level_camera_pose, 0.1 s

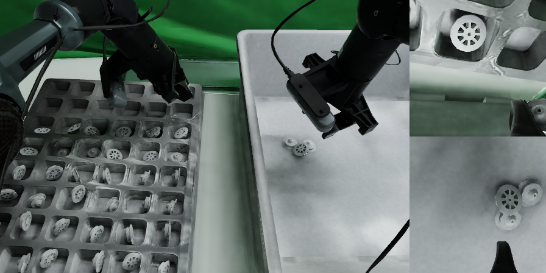R 191 429 419, -10 98 17, -48 -20 86, 48. L -36 428 490, 46 86 21, -28 -8 96, 23. Camera 509, 1 75 66, 100 -1 0
R548607355490598517452480586048 L491607373546586521472492596023

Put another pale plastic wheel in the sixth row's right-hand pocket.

R549610355495599515447485583048 L490609373543588521471492595004
